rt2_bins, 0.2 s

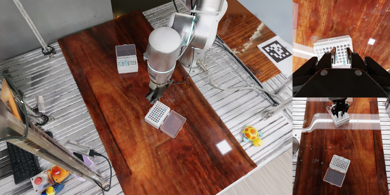R 367 192 120, -1 -1 -100, -95 -31 1, 23. Camera 633 541 1001, -23 -39 -89, -88 48 2

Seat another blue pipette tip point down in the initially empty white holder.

0 128 148 118 127 127 143 195
